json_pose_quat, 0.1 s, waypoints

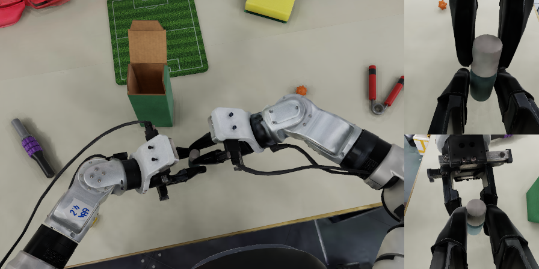R 279 1 98, -2 88 -47, 100 2 -1, 18. L 279 4 67, 13 -92 -38, -99 -14 1, 20. Camera 103 28 672, 34 -7 -94, -20 -98 0
{"right": {"position": [0.279, 0.001, 0.098], "rotation": [0.370, -0.602, -0.611, -0.358], "gripper": 0.018}, "left": {"position": [0.279, 0.004, 0.067], "rotation": [0.366, 0.628, -0.545, 0.418], "gripper": 0.020}}

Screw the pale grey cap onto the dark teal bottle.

{"right": {"position": [0.281, 0.001, 0.100], "rotation": [0.369, -0.601, -0.609, -0.363], "gripper": 0.000}, "left": {"position": [0.280, 0.005, 0.066], "rotation": [0.364, 0.628, -0.545, 0.419], "gripper": 0.058}}
